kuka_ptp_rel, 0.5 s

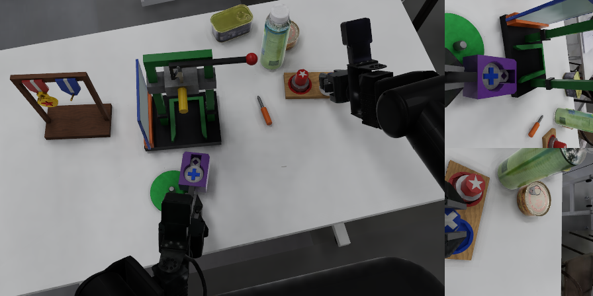R joints -33 -28 31 -66 -46 42 -11, 614 -289 73, 66 6 -75, 9 -100 0, 26. L joints -13 36 -66 -101 48 8 43, 386 58 51, 79 -22 -57, -27 -96 0, 12. Camera 136 32 900, 39 -6 -92, -16 -99 0

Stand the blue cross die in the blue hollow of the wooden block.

R: PTP_REL {A1 -2.81, A2 1.91, A3 0.09, A4 7.11, A5 1.38, A6 -2.20, A7 1.33}
R: GRIP(0.0)
L: GRIP(0.0)
